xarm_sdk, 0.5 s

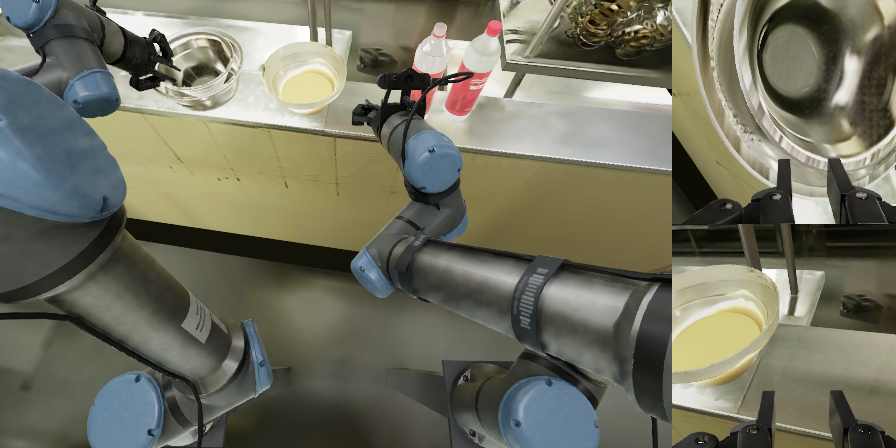R 578 -77 216, 84 17 -52, 13 -98 -12, 31. L 708 401 186, 50 -18 -84, 68 -52 52, 21. Camera 78 -3 750, 39 1 -92, 1 -100 -1
right.set_servo_cartesian([578.3, -76.9, 216.0, -167.2, -57.7, -3.3])
right.set_gripper_position(297)
left.set_servo_cartesian([707.5, 401.3, 186.3, 148.6, -8.1, 57.4])
left.set_gripper_position(205)

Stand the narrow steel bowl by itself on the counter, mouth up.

right.set_servo_cartesian([524.0, -95.4, 243.3, -172.4, -62.8, 4.9])
right.set_gripper_position(292)
left.set_servo_cartesian([687.4, 457.6, 196.5, 148.0, 0.3, 72.9])
left.set_gripper_position(211)
